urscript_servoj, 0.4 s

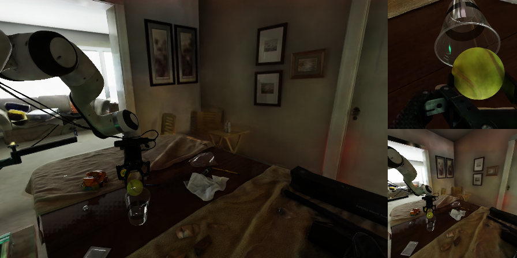R joints 40 48 -6 -92 -18 99 -19, 465 218 63, -28 -65 -71, -91 42 -3, 62. Camera 203 -467 487, 63 73 -26, 76 -65 -2
servoj([0.7066, 0.8301, -0.1059, -1.6049, -0.3086, 1.7197, -0.3356])
rq_move(77)

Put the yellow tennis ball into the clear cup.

servoj([0.7073, 0.9601, -0.1103, -1.4318, -0.3147, 1.5886, -0.3711])
rq_move(191)
